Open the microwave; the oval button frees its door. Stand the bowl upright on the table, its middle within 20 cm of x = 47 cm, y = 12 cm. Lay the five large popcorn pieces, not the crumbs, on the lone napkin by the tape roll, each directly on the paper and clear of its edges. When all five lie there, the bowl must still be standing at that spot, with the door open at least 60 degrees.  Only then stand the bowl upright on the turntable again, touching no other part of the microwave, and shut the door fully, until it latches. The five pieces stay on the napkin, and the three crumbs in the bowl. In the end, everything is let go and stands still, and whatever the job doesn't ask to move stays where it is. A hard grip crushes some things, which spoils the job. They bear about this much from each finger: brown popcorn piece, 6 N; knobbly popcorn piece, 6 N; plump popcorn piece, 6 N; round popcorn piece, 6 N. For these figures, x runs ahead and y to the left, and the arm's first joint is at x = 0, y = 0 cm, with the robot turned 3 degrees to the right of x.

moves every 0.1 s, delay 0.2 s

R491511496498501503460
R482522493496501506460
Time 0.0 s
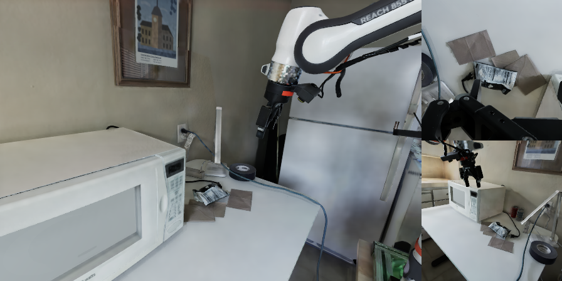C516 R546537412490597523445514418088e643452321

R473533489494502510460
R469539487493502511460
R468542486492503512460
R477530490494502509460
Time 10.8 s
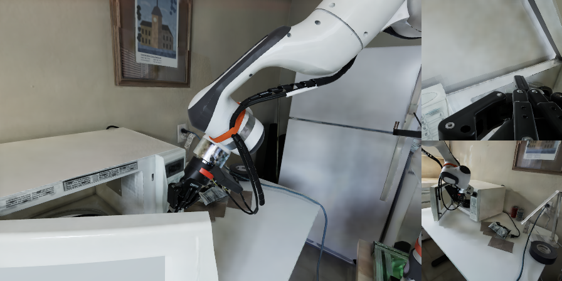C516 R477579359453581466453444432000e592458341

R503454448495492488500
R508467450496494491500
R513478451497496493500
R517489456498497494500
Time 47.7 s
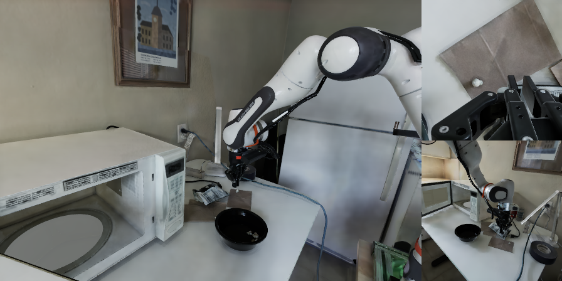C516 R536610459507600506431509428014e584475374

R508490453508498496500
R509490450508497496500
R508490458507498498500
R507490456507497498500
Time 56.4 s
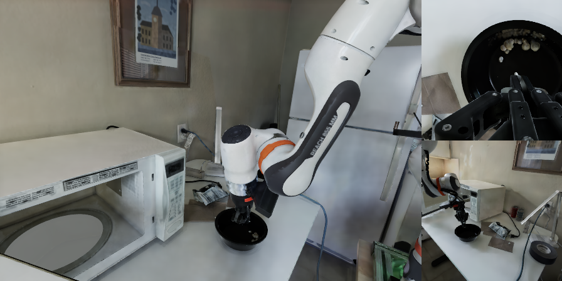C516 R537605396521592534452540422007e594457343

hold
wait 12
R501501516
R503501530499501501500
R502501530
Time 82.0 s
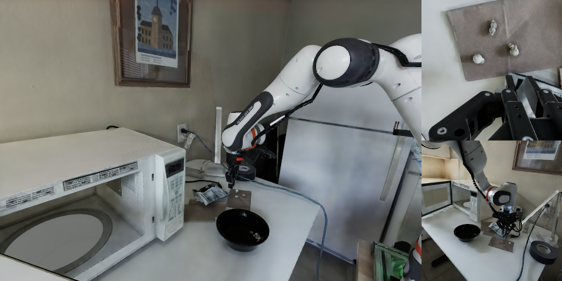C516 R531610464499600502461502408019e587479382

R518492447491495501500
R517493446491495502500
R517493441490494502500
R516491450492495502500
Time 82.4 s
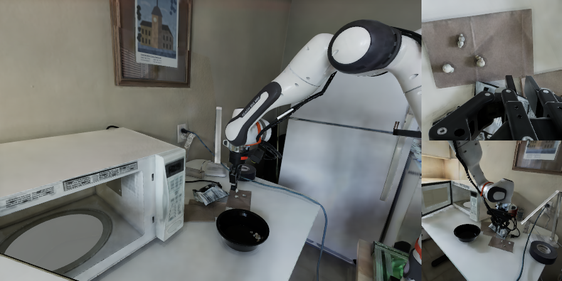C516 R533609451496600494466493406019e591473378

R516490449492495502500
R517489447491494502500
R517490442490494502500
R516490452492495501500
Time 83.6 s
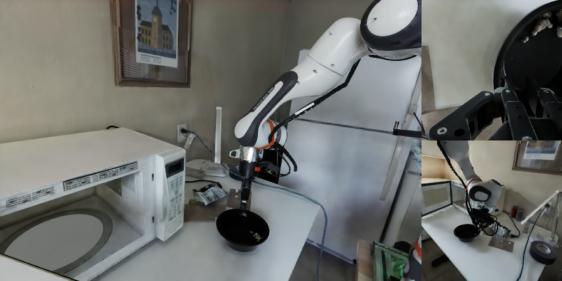C516 R538609414490595469485468406019e599464369

R515497458494496501500
R514503460495497501500
R513503467496498500500
R512509473
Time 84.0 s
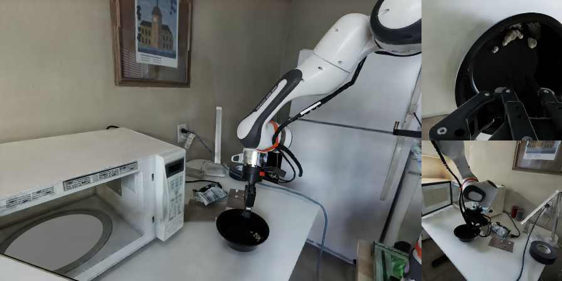C516 R539609403490592462490461408019e600462367

R509512480
R508514483
R507512487
R506512489
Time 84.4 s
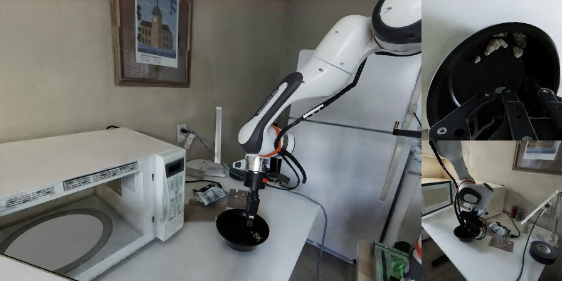C516 R540612397490591460492459409019e600462367

R506511490
R505511491
R505511491
R505511491
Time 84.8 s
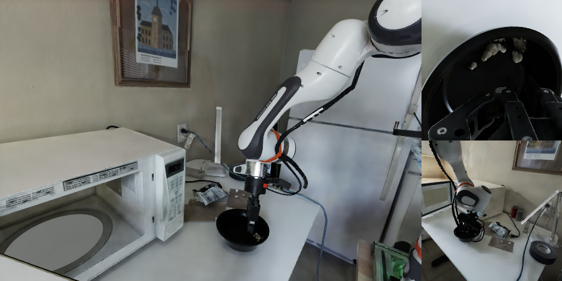C516 R541615395490591460492459409019e598463368

R505510491
R505509491
R505506492
R505503493
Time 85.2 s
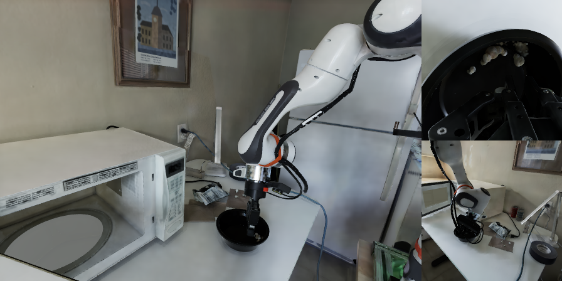C516 R541618394490591460492459409019e597464369

R505501495
R505501495
R505500495
R505500495
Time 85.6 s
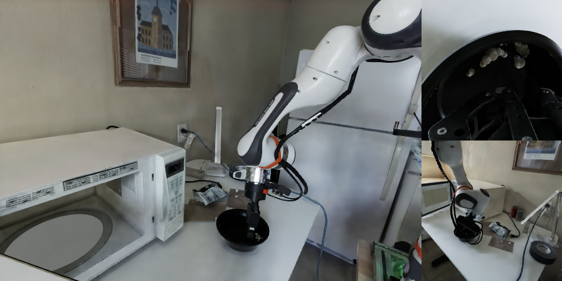C516 R541619393490591460491459409019e597465370

R505500495
R504499496
R502498498
R502497500
R501496501
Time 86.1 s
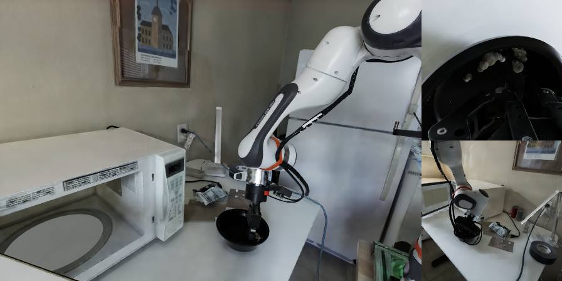C516 R542620392491591460491459409019e597464369

R501497501
R501497501
hold
hold
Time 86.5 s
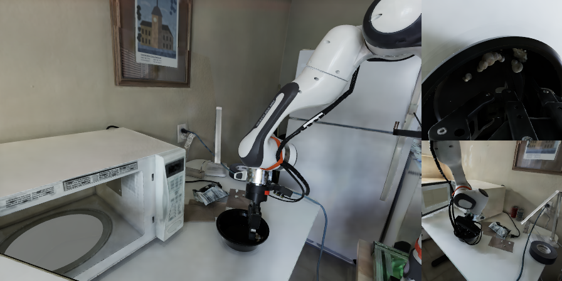C516 R542619392490591461491460409019e597464369

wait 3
R501503498
R501505496
R501507495
R500509496
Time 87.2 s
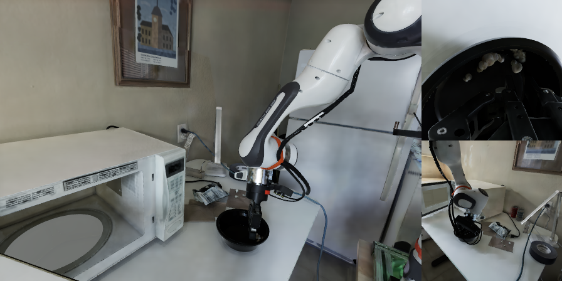C516 R542619392491591461491460409019e597464368

R498510497
R497511498
R497513499
R496515499
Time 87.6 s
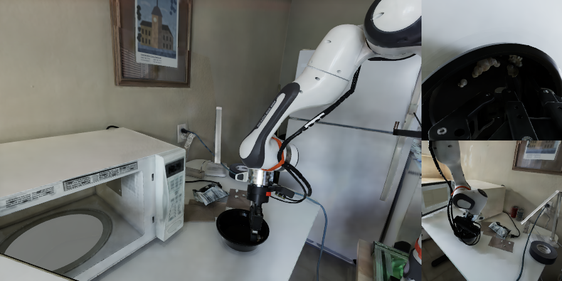C516 R543620390491591460491459409019e597464369

R496513499
R496511500
R496509501
R496507502
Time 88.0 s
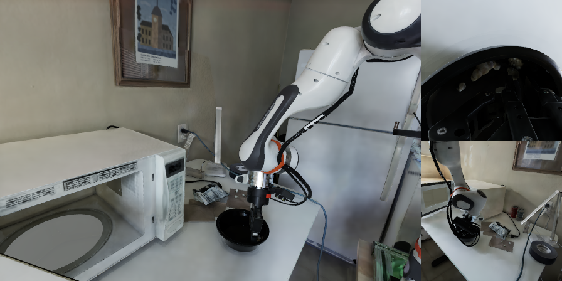C516 R543622389491591460490459409019e596465369

R496507502
R496506501
R496505501
R497503501
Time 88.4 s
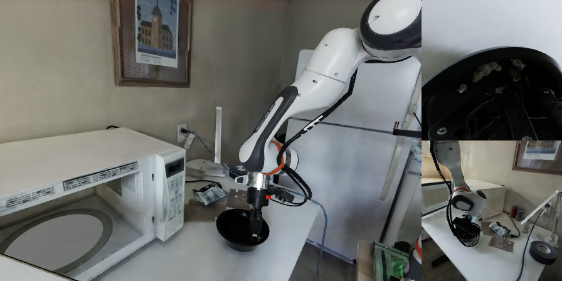C516 R543623389491592461490460409019e596465370

R498501502
R499500503
R500499502
hold
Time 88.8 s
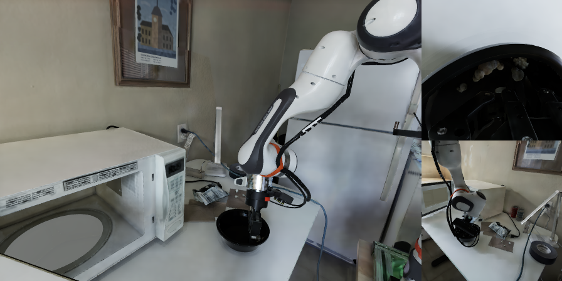C516 R542624389491592461491460409019e595466370

hold
hold
hold
hold
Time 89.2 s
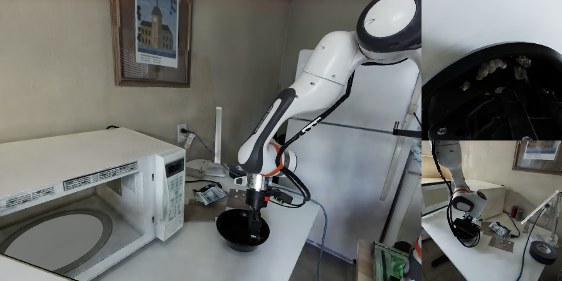C516 R542624390490592461491460409019e595466371

R501499498
R501499498
R501499498
R501499498
R501499498499500500493
R501499498499500500493
R502500499499500500494
R501500499
hold
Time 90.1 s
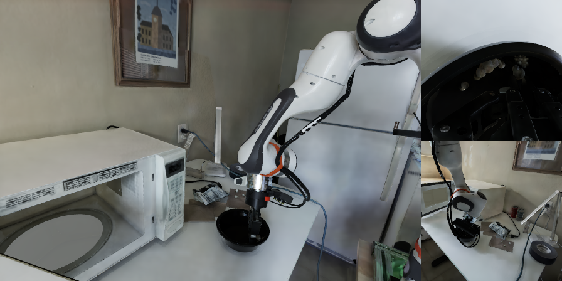C516 R542624389490591460491459409012e595466371

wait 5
R501492504
R502484507
R503471514
R503460520
R504450527
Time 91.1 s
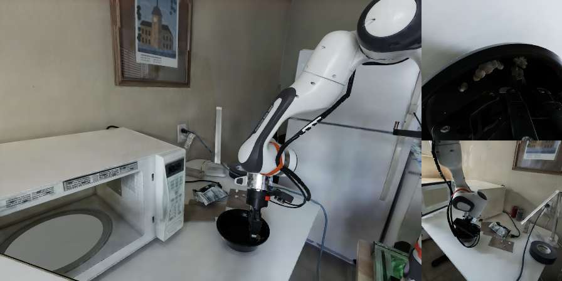C516 R542622390490591459491458410012e597465370

R506444530
R506458523502499498500
R506473514502500497500
R505488506502501497500
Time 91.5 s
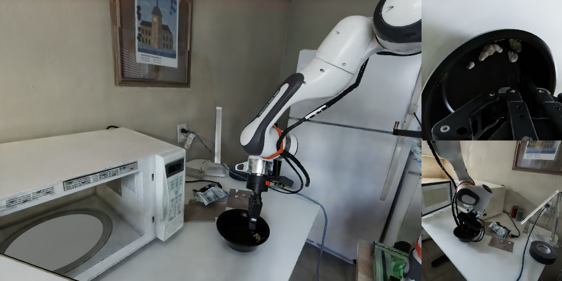C516 R542608397488590458493457410012e601461366

R504497503502501496500
R505499502501501496500
R505500502501501496500
R503499502501500497500
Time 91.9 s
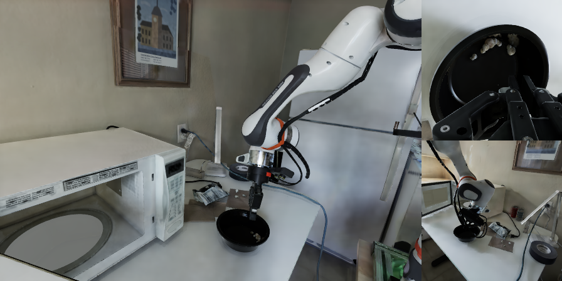C516 R542605398488590459493458410012e603459363

R502499502
hold
R499498501
R498498500
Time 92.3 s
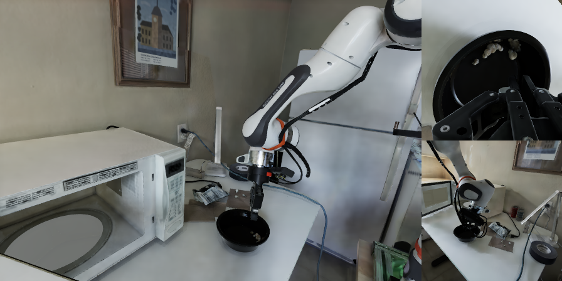C516 R543606398491591460491459409012e603459363

R498498501
R499498501
hold
hold
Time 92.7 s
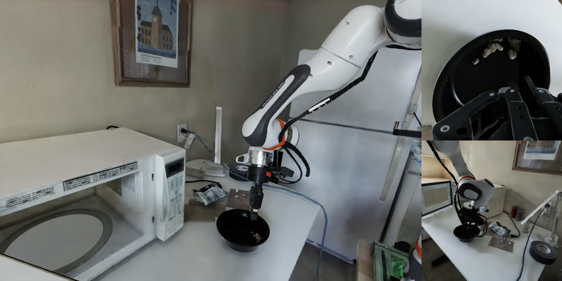C516 R543605398491591460492459409012e603459363

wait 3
R499509495501502499507
R498518491501504498507
R498525487501505496506
R497530487502506496500
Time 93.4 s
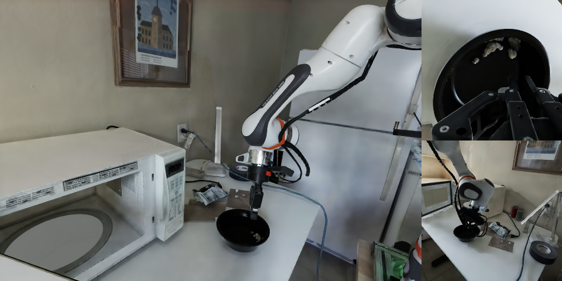C516 R543605398491591460490459409019e603459363

R497531488502506497500
R497528490502505498500
R498521493502504499500
R497518495502504499500
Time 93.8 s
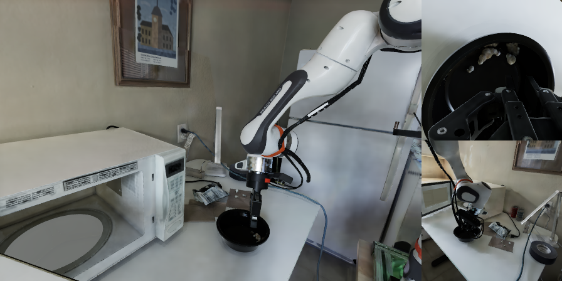C516 R543612394493592461485460409019e600461364

R496515495502504499500
R496515495501504500500
R497516494501504500500
R497517494501504500500
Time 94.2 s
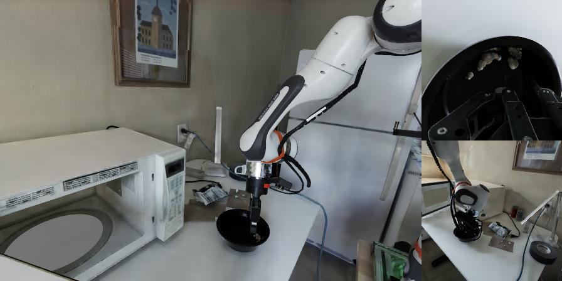C516 R543615393494592462482461410019e599462366

R497516494501503500500
R496513495501503500500
R496510496501503501500
R496508497
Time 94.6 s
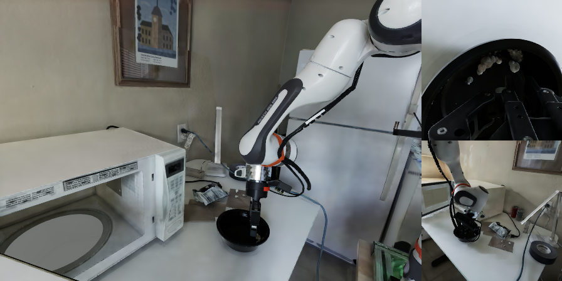C516 R543617392495592462480461410019e598463366

R496507498
R496507497
R497507497
R499505498
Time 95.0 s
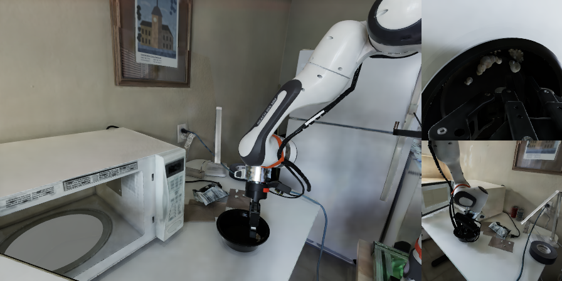C516 R542618392494593462479462410019e597463367

R500503499
hold
hold
hold
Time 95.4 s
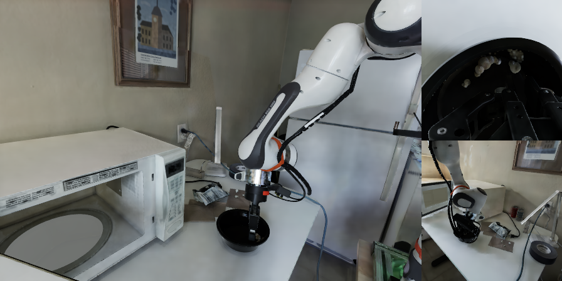C516 R542619391493593463478462410019e596464367

hold
hold
hold
hold
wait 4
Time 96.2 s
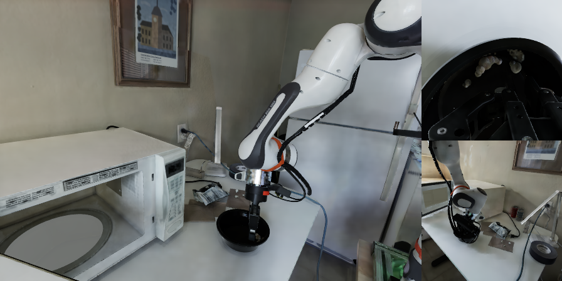C516 R542619391493593463478462410019e596464368

hold
R500502499
R500505497
R501506497
R501509497
R501511497
R501511497
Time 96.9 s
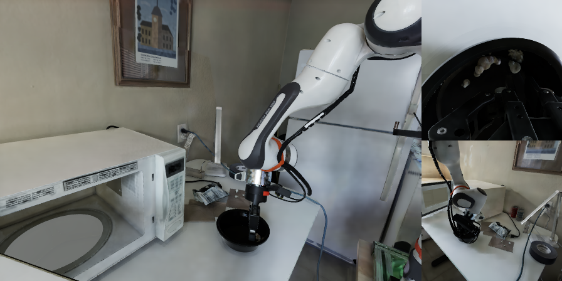C516 R542620391493592463479462410019e596464368

R500511497
R500511497
R500510498
R500510498
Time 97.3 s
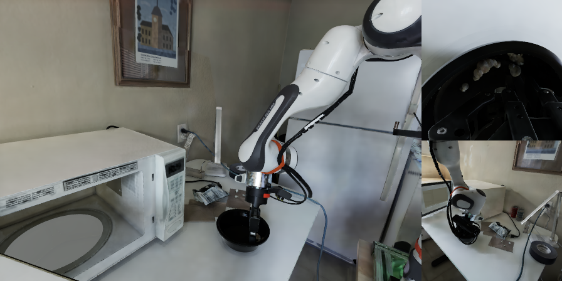C516 R542621390493592463479462410019e596464368

R500509499
R500508499
R500507499
R499506500
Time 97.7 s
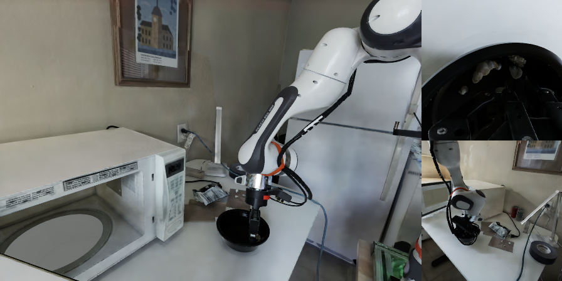C516 R542623390493592463479462410019e595465369

R499505500
R499505500
R499504500
R499503500
R499502500
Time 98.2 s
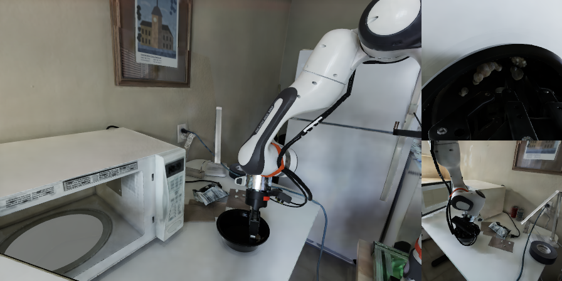C516 R542624389493593463479462410019e595465369

hold
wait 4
R499501501500500500494
R499501500500500500494
R499501500500500499495
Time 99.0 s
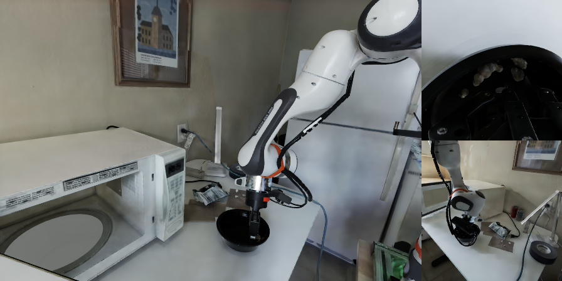C516 R542624389493593463479462410018e594466370

hold
hold
hold
hold
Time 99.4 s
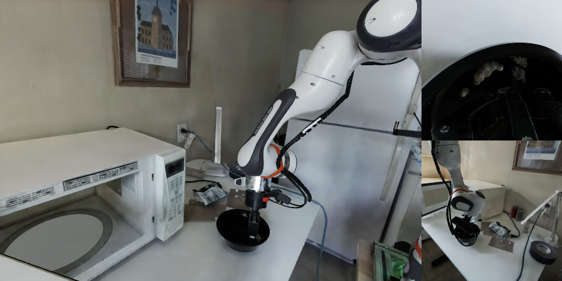C516 R542624390493593463479462410013e594466370

R502500500
R502500500
R502500500
R503492503
R504483506
R504470513
R504457517
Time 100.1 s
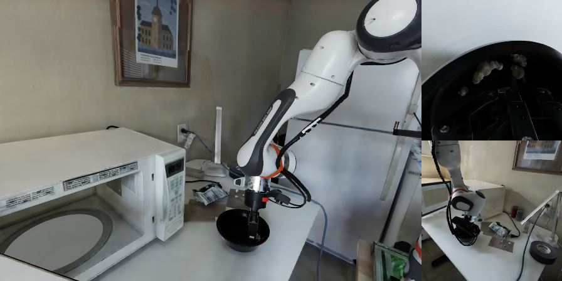C516 R541624390493593463478462410013e595465369

R504445521
R504438523
R505451516
R506466508
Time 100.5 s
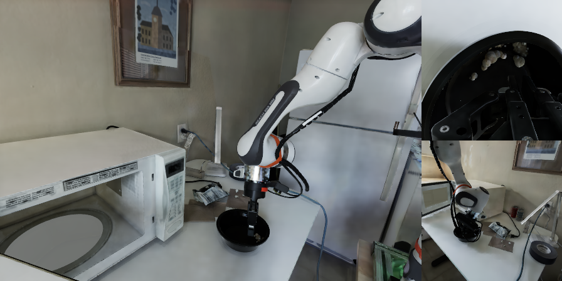C516 R541614396493592462478462410013e598463366

R507482501
R508491498
R508494497
R508495498
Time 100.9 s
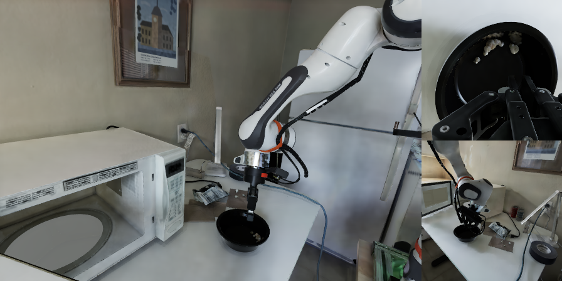C516 R540607399493593463478462410013e601460363

R507494498
R505494498
R503495498
R501496498
